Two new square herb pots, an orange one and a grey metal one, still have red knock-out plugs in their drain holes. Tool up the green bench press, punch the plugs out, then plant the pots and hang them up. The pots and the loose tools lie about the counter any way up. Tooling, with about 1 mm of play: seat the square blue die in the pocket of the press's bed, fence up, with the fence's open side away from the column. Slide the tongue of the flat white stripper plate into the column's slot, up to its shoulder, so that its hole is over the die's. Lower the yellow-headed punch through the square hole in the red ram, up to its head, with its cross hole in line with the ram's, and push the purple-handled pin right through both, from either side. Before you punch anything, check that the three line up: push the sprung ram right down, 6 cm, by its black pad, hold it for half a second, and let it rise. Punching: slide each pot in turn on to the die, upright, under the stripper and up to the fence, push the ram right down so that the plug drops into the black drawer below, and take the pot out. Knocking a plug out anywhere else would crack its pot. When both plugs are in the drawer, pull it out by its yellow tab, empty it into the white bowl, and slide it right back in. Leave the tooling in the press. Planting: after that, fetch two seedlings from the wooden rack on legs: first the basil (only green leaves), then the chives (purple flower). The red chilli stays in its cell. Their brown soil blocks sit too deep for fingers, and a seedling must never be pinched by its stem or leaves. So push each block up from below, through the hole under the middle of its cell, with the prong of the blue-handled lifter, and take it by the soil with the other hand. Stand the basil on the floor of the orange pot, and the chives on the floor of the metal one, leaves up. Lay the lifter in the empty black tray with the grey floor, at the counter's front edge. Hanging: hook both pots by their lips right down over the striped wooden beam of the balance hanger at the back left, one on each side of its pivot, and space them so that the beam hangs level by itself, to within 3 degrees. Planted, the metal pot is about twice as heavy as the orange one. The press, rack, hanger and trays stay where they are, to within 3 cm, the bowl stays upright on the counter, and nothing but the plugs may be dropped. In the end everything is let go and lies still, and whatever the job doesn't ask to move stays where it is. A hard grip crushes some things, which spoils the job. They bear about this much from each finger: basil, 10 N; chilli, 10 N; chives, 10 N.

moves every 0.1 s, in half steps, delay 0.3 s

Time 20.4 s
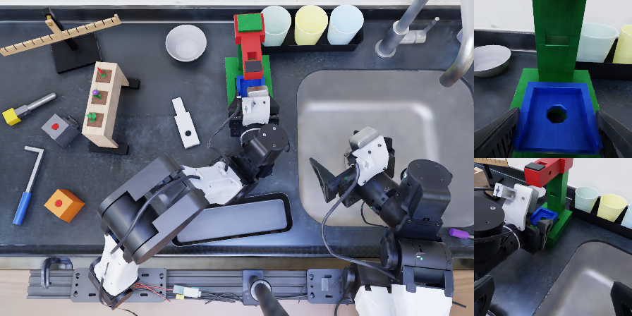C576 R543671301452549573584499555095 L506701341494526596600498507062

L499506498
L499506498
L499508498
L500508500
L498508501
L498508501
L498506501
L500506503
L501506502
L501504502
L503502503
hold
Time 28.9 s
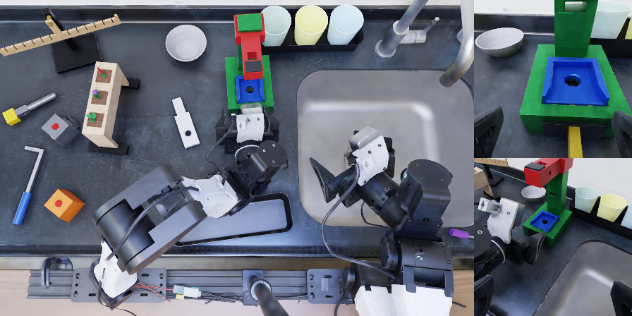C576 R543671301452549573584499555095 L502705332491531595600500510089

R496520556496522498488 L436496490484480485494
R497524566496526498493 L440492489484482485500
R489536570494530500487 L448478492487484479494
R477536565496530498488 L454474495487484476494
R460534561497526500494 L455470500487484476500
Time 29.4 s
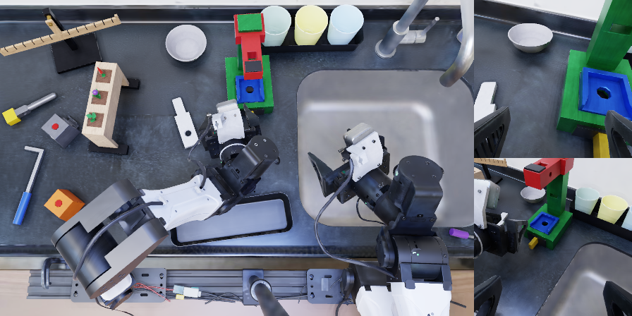C576 R541672304454550573584499554083 L491699329483538591597490523079

R453532556501526502491 L452468499487482476493
R451532550504526502491 L452464499486482475493
R446530542505524503495 L452462497486482475500
R465510536508522503500 L469470498490488479500
R463512527510522505500 L468472496489488481494
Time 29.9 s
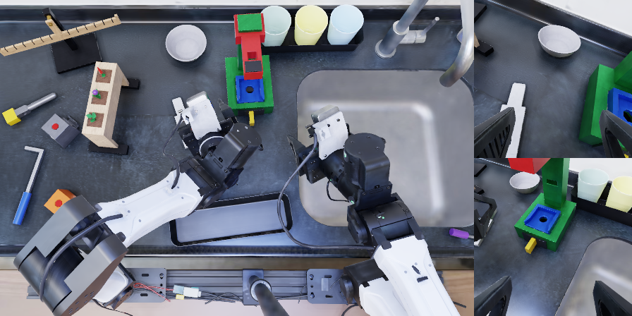C576 R531683312460558572588502547065 L480694328476546585591480536069

R455514518510522505500 L462472496487486479494
R435528511508520503500 L449462496486482475500
R460522511507518505500 L465462499492486478500
R464518507510520505500 L465464496492486478495
R457516500512520508500 L461468494487486476495
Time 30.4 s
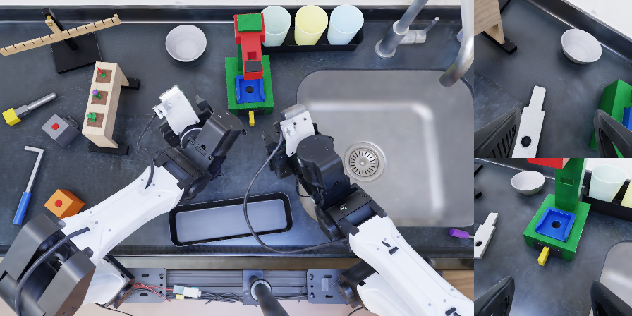C576 R518689315464557574590501543062 L470690328472555579584474547061

R437526488511518506500 L448460495486482475500
R455522491508516506500 L462460499492484478500
R461514494511518509500 L465460496492486478500
R455506494512520511500 L462464493487486476500
R437514483512516511500 L449458494488482474500
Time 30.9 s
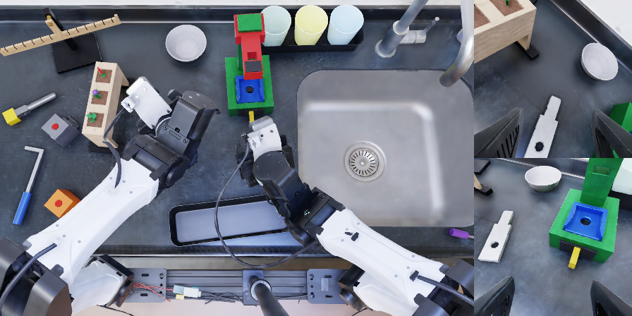C576 R505695312465556575591501541062 L459684327470563572574467559057

R450510488511514509500 L461460494492486478500
R449504502509516511500 L464460492492486475500
R441502511509516511500 L462462490489486475500
R424514507507512508500 L451452495489482472500
R441508506505510506500 L466458495493488477500
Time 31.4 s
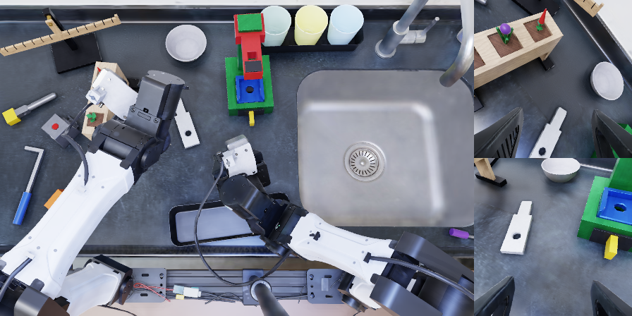C576 R495702306466554577592501539062 L449679327469570564562463570057

R447516509504510505500 L465470499492486475500
R444522514504508502500 L459480501489484472500
R440530513503506500500 L453480509491482471500
R453528519503504497500 L445500510489480469500
R470518526503506500500 L446526507485480468500
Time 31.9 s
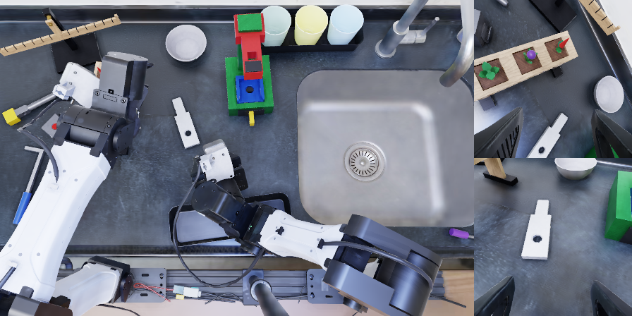C576 R482708306467554578593502538062 L438672327471577556546460579057

R480510528504506502500 L453534507485484471500
R486506523504506502500 L453536507485484471500
R492502518503506500500 L453534509489484469500
R495500515504504499500 L451534511491482471500
R496498514504504499500 L448538508489480469500
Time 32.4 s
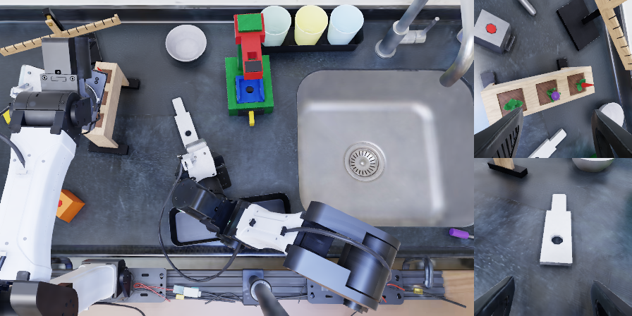C576 R476713307467555577592501539062 L424674327474584547527459587057

R498502513 L448538508488480468500
R499502514504504499500 L451534508489482469500
R499502511 L448538508488480471500
R502498509 L449540505488480468500
R502496506 L454538505488482471500
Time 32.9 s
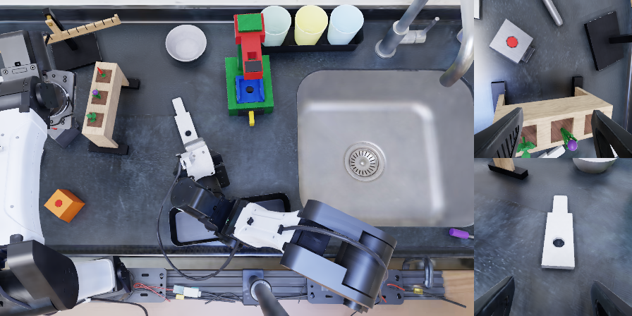C576 R475713308467555577592501538062 L410682326480591537506463593057

R501496504 L449540502488480468500
L449542502487478466500
L454538502488480468500
L453544498485478468500
L454546495484478463500
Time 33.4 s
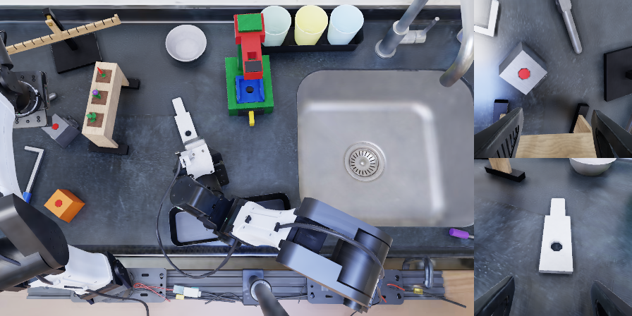C576 R475713309468553578593501537062 L397690326487595528487470595057

L459540496485480468500
L455544491483478465500
L458546489483476462500
L467540492485480465500
L465544490484478466500
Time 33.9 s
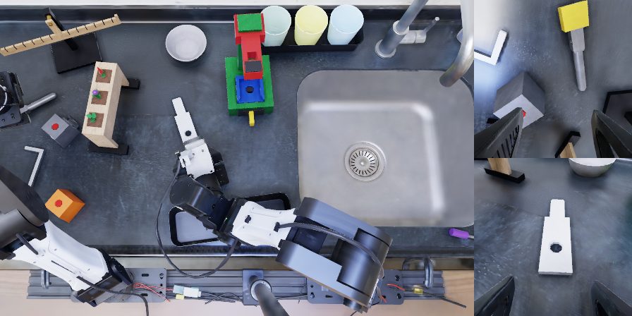C576 R475712309468553579593500537062 L383697326497598520469480593057

L471540491485480468500
L469536498488482471500
L479534491489484472500
L488524492490488477500
L495516494494492481500
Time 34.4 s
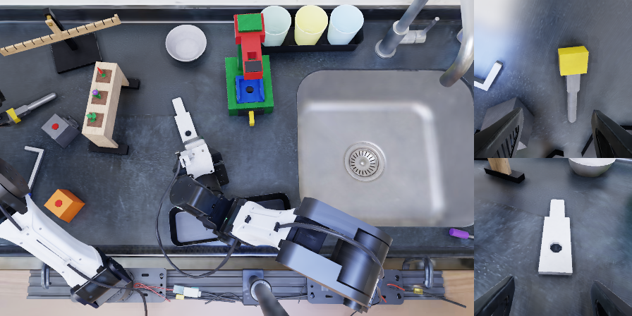C576 R475712309468553579593500537062 L370704327507599514455490589057

L497512497497494484500
L499512496497494484500
L499516496497494484500
L499518498497494484500
L500518497495494485500
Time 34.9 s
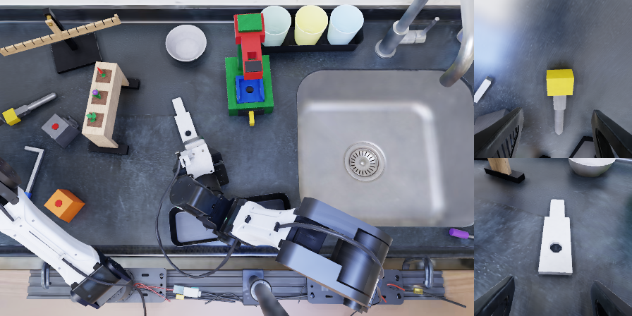C576 R475712309468553579593500537062 L364705327510599514449493586057

L500518497495494485500
L506518495495496485500
L510520494494496484500
L515520493494496484500
L515520493495496485500
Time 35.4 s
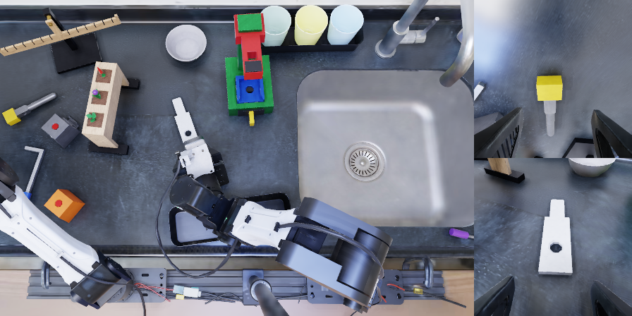C576 R475712309468553579593500537062 L360705328509598515448492585057

L516520491495496485500
L515520493495498485500
L515520493495498485500
L512514495496498490500
L506502498
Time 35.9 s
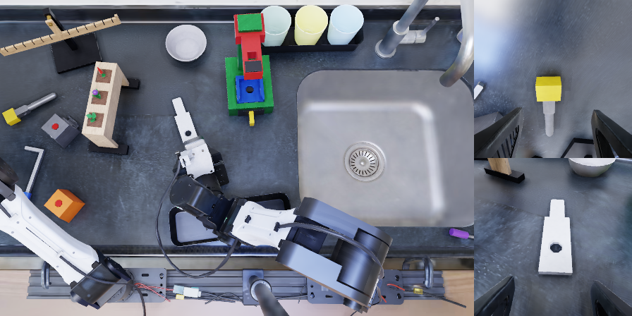C576 R475712309468553579593500537062 L360705328510598515447493584057

L501492502
L498492501
L497494503
hold
hold
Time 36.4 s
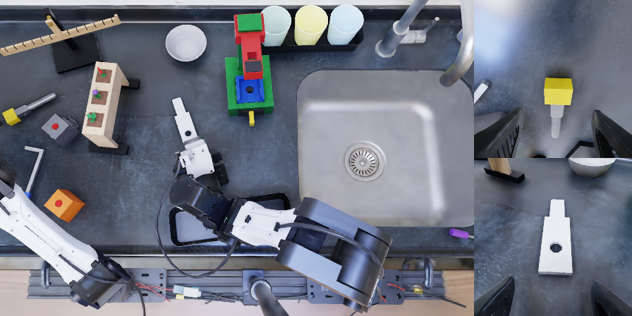C576 R475712309469553579593500537062 L362708327516598513446498584057

hold
R492504509500500503500
R483508520501498504500
R481514527
R476512534501498504500
R474506531
R475504529501496504500
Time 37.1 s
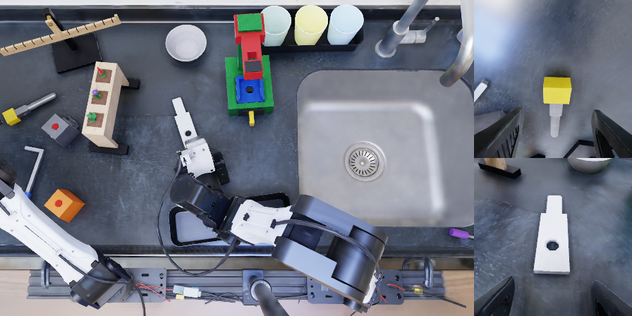C576 R475715311470554579593499536062 L362708327516598513446498584057

R478502524
R480504520500496503500
R482500513
R484498506
R487498501
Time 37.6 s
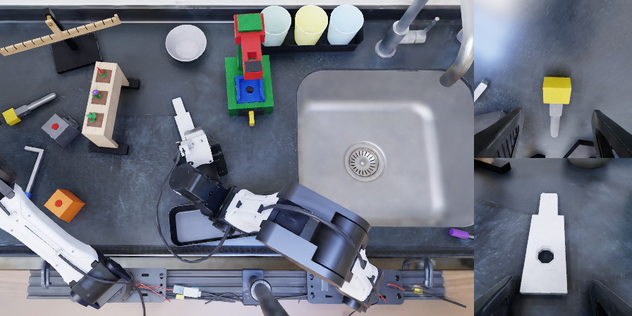C576 R474719317472554579594498534062 L362708327516598513446497584057

R486500499
R487498501
R487498501
R489500499
R493500498
R496500498500498503460
R497500500501500502460
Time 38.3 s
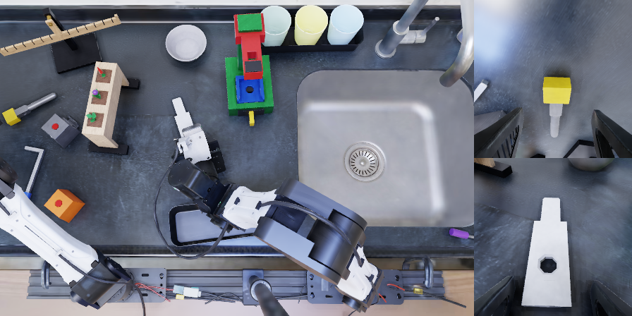C576 R473719318471554579594499535062 L362708327516598513446497584057

R499500498500500500460
R502500499500500500465
R502500499500500500465
R502500499500500500465
R503480495499500498490
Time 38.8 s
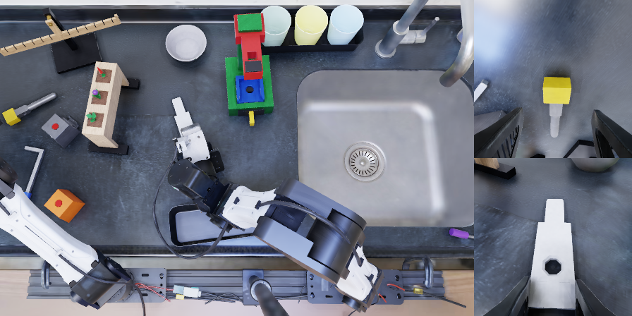C576 R472719318469554578593500536036 L362708327516598513446497584057

R505458493497500497490
R503446495
R503434500500502500490
R498440504
R498452504
R501464502
R501468502
